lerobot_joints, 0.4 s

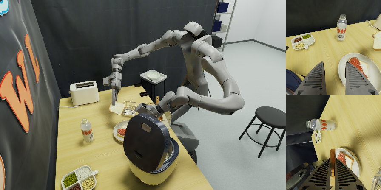R joints -30 -49 -47 -91 158 -35 -44, 573 -2 185, 28 74 -61, -33 -52 -79, 9. L joints 82 60 -10 -129 -77 58 18, 534 260 157, 68 -24 -70, -34 -94 0, 67. Camera 722 1017 953, -28 -78 -56, -94 34 0
{"right_j1.pos": -30.2, "right_j2.pos": -49.1, "right_j3.pos": -46.6, "right_j4.pos": -91.4, "right_j5.pos": 158.1, "right_j6.pos": -34.8, "right_j7.pos": -44.0, "right_grip.pos": 8, "left_j1.pos": 82.4, "left_j2.pos": 60.0, "left_j3.pos": -9.7, "left_j4.pos": -128.8, "left_j5.pos": -76.5, "left_j6.pos": 57.6, "left_j7.pos": 17.8, "left_grip.pos": 56}

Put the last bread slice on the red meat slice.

{"right_j1.pos": -32.4, "right_j2.pos": -44.0, "right_j3.pos": -48.7, "right_j4.pos": -86.0, "right_j5.pos": 159.2, "right_j6.pos": -35.9, "right_j7.pos": -40.4, "right_grip.pos": 7, "left_j1.pos": 82.4, "left_j2.pos": 60.0, "left_j3.pos": -9.7, "left_j4.pos": -128.8, "left_j5.pos": -76.5, "left_j6.pos": 57.6, "left_j7.pos": 17.8, "left_grip.pos": 56}
